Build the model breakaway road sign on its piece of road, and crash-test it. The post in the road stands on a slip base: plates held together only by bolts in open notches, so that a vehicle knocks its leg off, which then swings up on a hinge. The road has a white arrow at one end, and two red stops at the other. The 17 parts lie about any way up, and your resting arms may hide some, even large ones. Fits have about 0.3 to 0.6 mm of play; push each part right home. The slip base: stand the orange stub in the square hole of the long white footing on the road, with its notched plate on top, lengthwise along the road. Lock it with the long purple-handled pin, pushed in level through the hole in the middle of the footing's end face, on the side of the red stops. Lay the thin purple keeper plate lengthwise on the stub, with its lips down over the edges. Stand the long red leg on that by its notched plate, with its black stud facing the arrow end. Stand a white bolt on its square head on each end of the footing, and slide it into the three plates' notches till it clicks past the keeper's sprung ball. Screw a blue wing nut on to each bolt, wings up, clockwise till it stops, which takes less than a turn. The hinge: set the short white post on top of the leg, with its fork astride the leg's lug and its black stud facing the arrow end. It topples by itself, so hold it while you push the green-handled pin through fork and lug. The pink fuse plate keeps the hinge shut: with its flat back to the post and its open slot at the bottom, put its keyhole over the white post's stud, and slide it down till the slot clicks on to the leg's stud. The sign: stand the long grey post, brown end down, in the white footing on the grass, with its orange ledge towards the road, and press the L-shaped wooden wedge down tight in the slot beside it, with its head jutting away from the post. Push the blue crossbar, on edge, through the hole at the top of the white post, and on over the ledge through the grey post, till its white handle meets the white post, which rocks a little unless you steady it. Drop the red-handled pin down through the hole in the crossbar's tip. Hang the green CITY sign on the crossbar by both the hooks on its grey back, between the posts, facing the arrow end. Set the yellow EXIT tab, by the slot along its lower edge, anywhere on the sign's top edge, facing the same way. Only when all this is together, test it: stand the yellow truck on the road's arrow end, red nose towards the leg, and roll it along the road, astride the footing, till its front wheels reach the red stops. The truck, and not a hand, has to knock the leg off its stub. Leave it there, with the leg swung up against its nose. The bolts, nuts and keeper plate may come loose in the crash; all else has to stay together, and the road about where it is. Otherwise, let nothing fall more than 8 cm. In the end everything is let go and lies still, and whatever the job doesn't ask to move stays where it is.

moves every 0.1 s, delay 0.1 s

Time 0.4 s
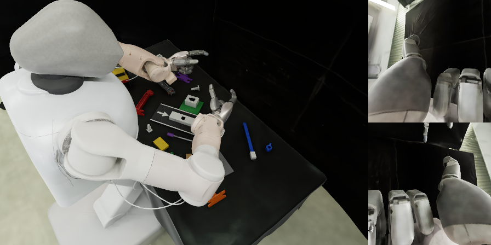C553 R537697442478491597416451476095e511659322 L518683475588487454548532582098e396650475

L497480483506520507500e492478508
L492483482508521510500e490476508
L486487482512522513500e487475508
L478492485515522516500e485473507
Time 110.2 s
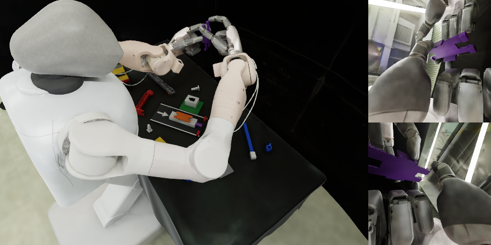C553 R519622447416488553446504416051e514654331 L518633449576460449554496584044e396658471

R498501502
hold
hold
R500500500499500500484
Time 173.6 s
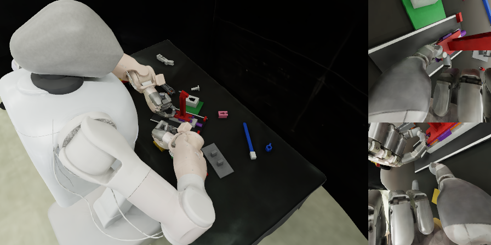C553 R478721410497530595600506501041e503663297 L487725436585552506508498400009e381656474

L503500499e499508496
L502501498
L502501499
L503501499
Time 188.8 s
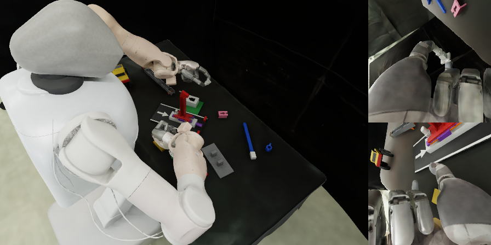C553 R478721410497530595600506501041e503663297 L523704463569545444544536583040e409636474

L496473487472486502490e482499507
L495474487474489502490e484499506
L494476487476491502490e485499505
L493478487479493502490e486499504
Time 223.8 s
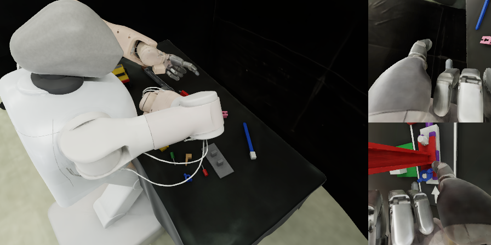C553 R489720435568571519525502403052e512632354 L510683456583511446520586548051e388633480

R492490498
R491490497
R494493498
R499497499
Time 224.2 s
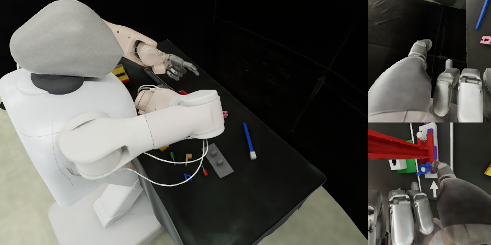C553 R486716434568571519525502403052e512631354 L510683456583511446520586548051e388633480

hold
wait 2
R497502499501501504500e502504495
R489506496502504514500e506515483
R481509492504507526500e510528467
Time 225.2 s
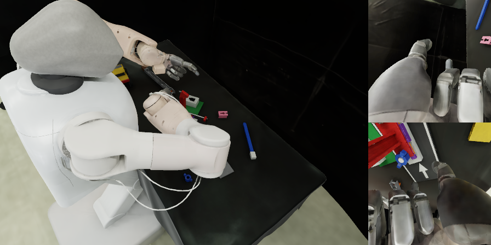C553 R478717429523595522501522403052e515646331 L510683456583511446520586548051e388633480

R519492481510513522500e490517443
R521493482508511515500e490509455
R514496487505506508500e493504473
R505498494502502503500e497501489
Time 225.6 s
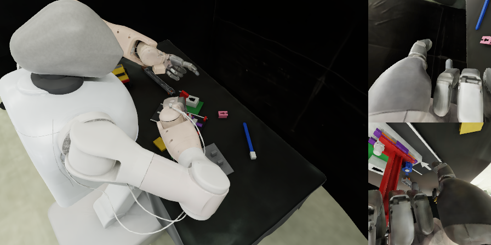C553 R485714422500594534477533408052e512653310 L510683456583511446520586548051e388633480

hold
hold
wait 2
R500509504e500503505
R500524510e500509515
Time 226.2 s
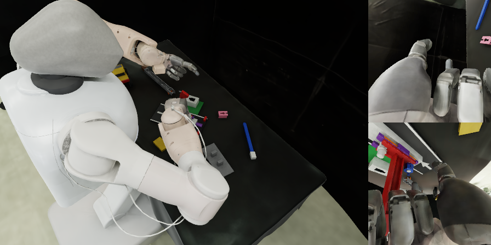C553 R485714421499594535475533409052e512653308 L510683456583511446520586548051e388633480

R499527510e500510517
R499513505e500505509
R499502501
hold
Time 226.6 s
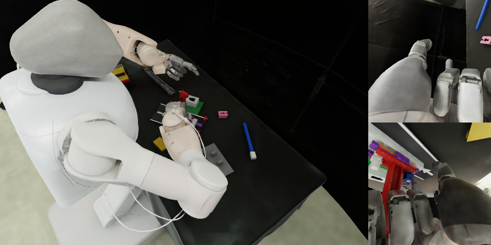C553 R485722424498594535475533409052e512656312 L510683456583511446520586548051e388633480

hold
hold
R501504500500500500537
R501508500500500500537
R499506500500500500518
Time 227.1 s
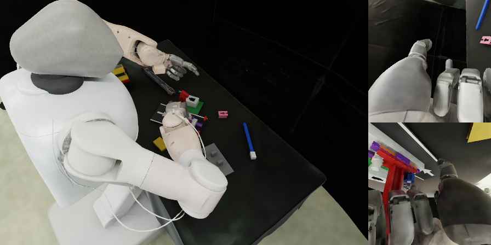C553 R486723424499594535475533409079e512656313 L510683456583511446520586548051e388633480

R499502500
hold
hold
R500504500
R500509500
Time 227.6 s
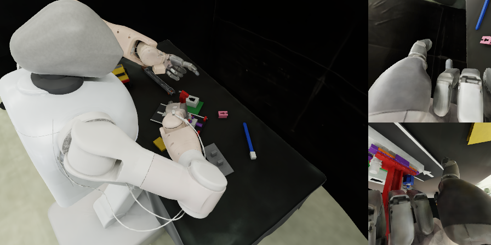C553 R485724424499594535475533409088e511657313 L510683456583511446520586548051e388633480

R500509501
R500507501
R501504502
R502501503
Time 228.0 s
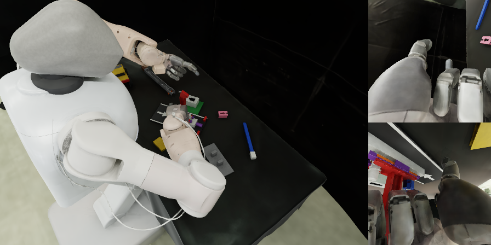C553 R486727424499594535475534409088e511658314 L510683456583511446520586548051e388633480

R503500503
R504501503
R504501503
R504500503e503495505
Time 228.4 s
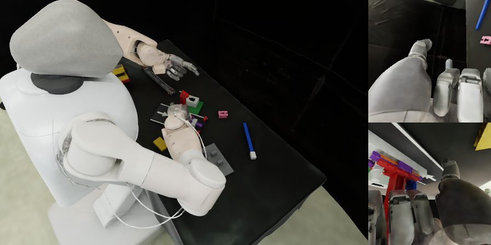C553 R487728426499594535475533409088e511658315 L510683456583511446520586548051e388633480

R503500502e503495505
R503499502
R502500501
R502500500
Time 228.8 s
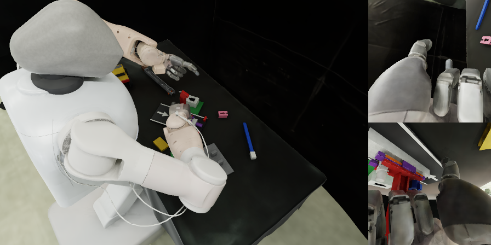C553 R489728426499594535475533409088e512657316 L510683456583511446520586548051e388633480

hold
R501500500
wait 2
R498500500
R496500499
R497496499
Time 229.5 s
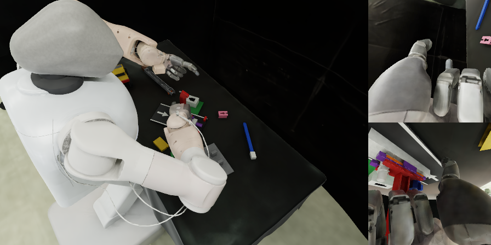C553 R489728427498594535475534409088e512657316 L510683456583511446520586548051e388633480

R499493500
R501492500
R501491500
R497494498
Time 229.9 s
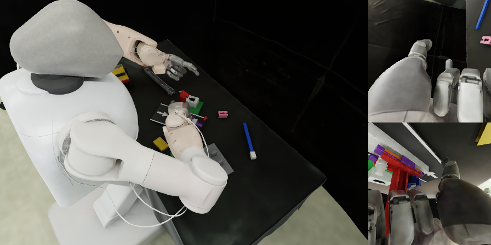C553 R488725426498594535475534409088e512656316 L510683456583511446520586548051e388633480

R494499496
R494501493
R494500492
R496500493
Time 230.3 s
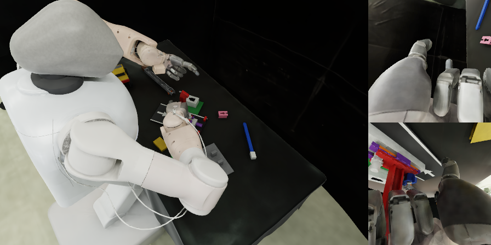C553 R485723425498594535475534409088e512656314 L510683456583511446520586548051e388633480

R498501493
R499501492
R499500493
R500500495
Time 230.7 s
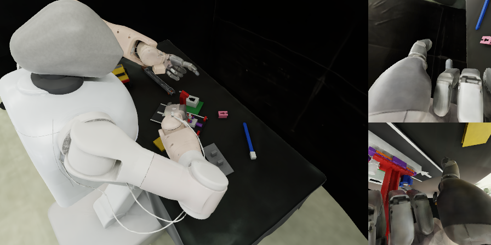C553 R484723422498594535475533409088e512655312 L510683456583511446520586548051e388633480

R501501495
R501501495
R501500495
R501500496
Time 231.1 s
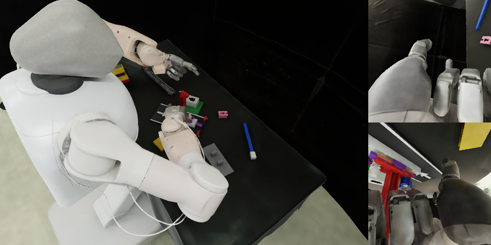C553 R485724420499594535475533409088e512655310 L510683456583511446520586548051e388633480

R501500496
R501500496
R500500497
R501500498
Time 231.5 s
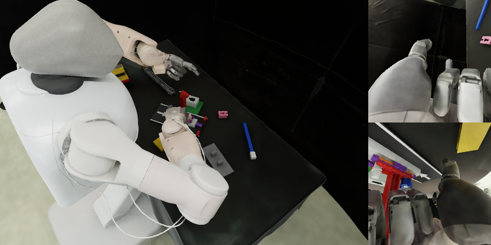C553 R485724418499594535475533409088e512654308 L510683456583511446520586548051e388633480

R502500498
R503500498
R503500497
R503500497
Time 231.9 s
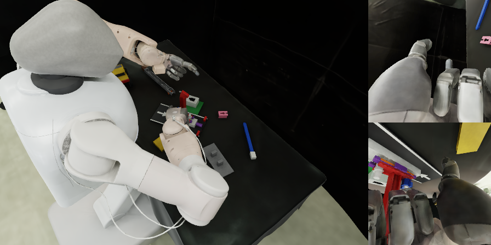C553 R486724417498594535475533409088e512653307 L510683456583511446520586548051e388633480

R502500497e502495500
R502500497e502494501
R502500499
hold
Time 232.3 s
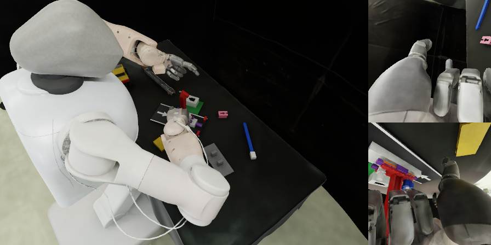C553 R487724416498594535475533409088e512652307 L510683456583511446520586548051e388633480

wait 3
R506500498
R511500497
R512500499
R510500501
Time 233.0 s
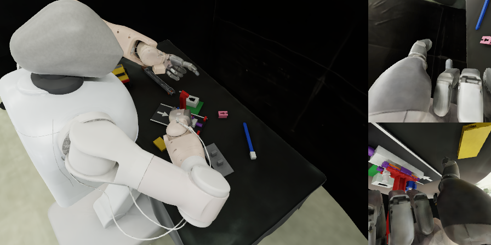C553 R490724415498594535475533409088e512651306 L510683456583511446520586548051e388633480

R505505501
R501509500
R499509500
R499508500
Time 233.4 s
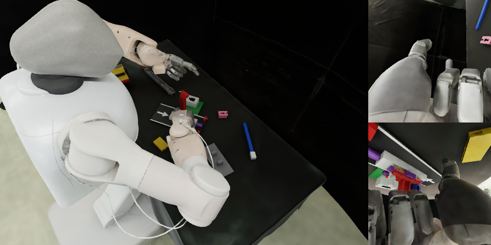C553 R492726416499594535475533409088e512652307 L510683456583511446520586548051e388633480

R497504499
R496501499
R494500499
R493501500e502497504
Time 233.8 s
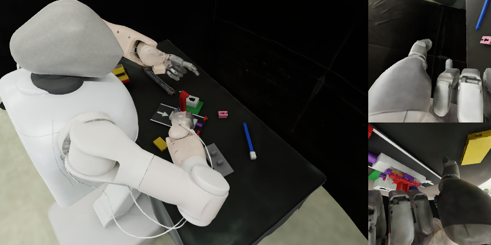C553 R491727415498594535475534409088e512652307 L510683456583511446520586548051e388633480

R493501501e502497505
R493499502
R493501502
R493501503
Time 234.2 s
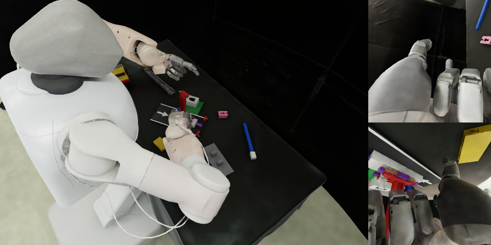C553 R488728416498594535475534409088e512652309 L510683456583511446520586548051e388633480

R494501504
R495501504
R496501505
R496500506
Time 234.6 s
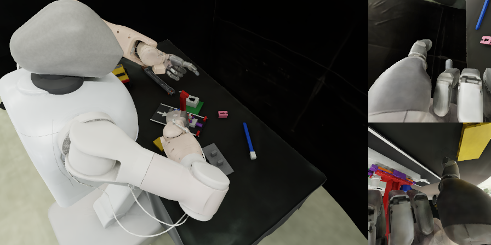C553 R486728417498594535475534409088e512653311 L510683456583511446520586548051e388633480

R497500506
R497501506
R498501506
R499501507
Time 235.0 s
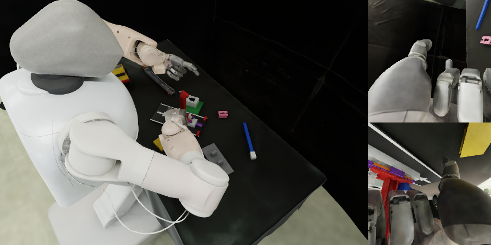C553 R484728420498594535475534409088e513654313 L510683456583511446520586548051e388633480

R501500507
R501500506
R501500504
R500500502
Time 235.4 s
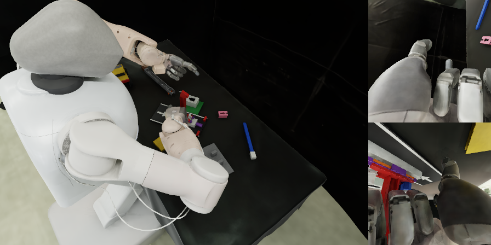C553 R485728423498594535475534409088e513655315 L510683456583511446520586548051e388633480

R501500502
R501500502
R501500502
R501500502
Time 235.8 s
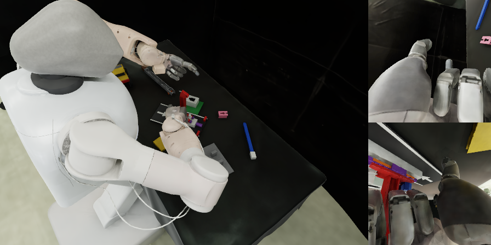C553 R485728423498594535475533409088e513655316 L510683456583511446520586548051e388633480

R502500502
R502500502
R502499501
R501499499
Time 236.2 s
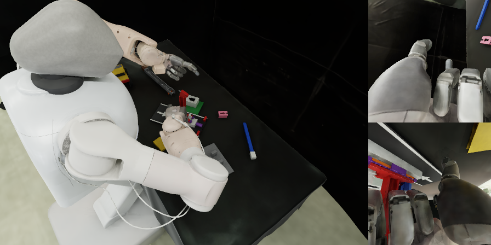C553 R484729424498594535476533409088e513655316 L510683456583511446520586548051e388633480

R500499498
R500499498
R500497499
R500493499
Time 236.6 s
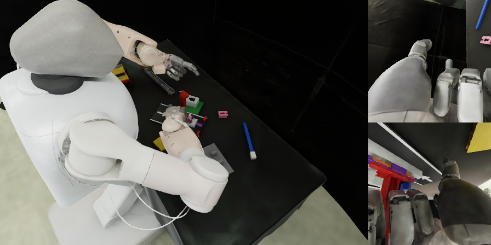C553 R484728423498594535475533409088e513655316 L510683456583511446520586548051e388633480

R500491499
R501491500
R501495500
hold
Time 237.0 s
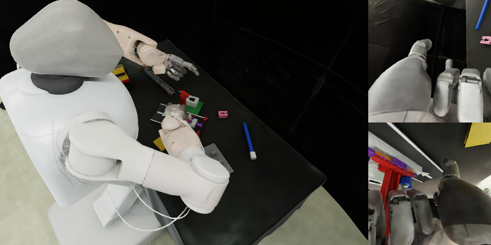C553 R485725423498594535475534409088e513653315 L510683456583511446520586548051e388633480

hold
hold
R500492496e501496495
R500476490e501488485
R501473490e501487483
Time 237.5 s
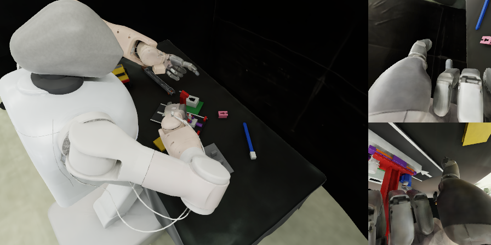C553 R484721422498594535475533409088e513652313 L510683456583511446520586548051e388633480

R501487495e500494492
R500498499
hold
hold
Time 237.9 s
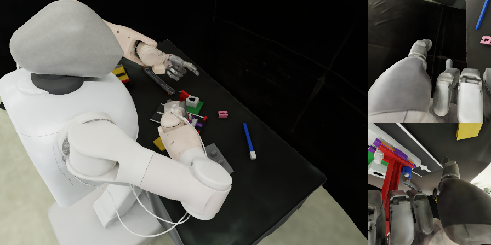C553 R485716420499594535475534409088e513649309 L510683456583511446520586548051e388633480

hold
R504503494499500501500e500498496
R515512478495502503500e498492485
R529520457491504506500e495485471
R537523439489507509500e490480459
R540521426489510513500e483477451
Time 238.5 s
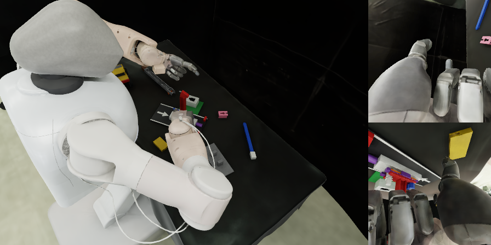C553 R493723406493596526470522407088e511645300 L510683456583511446520586548051e388633480

R536514419492512516500e476477448
R529507418496515517500e468479447
R520500424500516517500e463483451
R512495434504516515500e461487458
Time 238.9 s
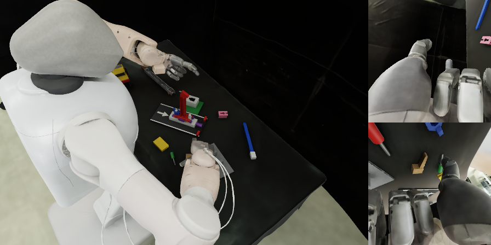C553 R506728372473594519450503414088e501636279 L510683456583511446520586548051e388633480

R506493448506515512500e464491468
R502495461506512509500e470495476
R503494481505507504500e481500487
R502497494502502501500e493500495
